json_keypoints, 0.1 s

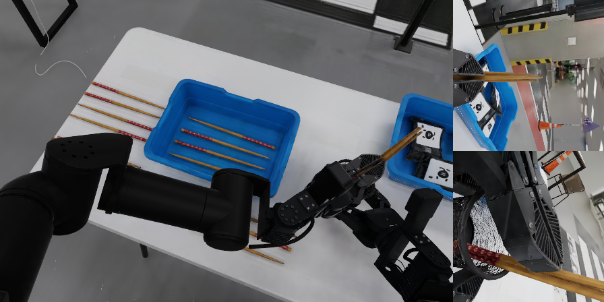R 515 -55 94, 64 66 -41, 55 -75 -36, 86. L 543 -99 176, 82 -55 -16, -56 -83 -5, 8. Camera 136 43 835, 42 18 -89, 40 -92 0
{"right": {"points": [439.0, -133.6, 143.1, 486.3, -14.9, 113.5, 544.4, -94.8, 75.3]}, "left": {"points": [444.2, -33.9, 194.5, 535.1, -111.1, 175.1, 550.8, -87.9, 176.5]}}

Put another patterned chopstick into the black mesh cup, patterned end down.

{"right": {"points": [439.1, -133.9, 143.1, 497.7, -30.7, 106.1, 533.2, -79.6, 82.8]}, "left": {"points": [445.1, -33.0, 196.8, 532.4, -115.8, 177.9, 555.6, -81.5, 179.8]}}
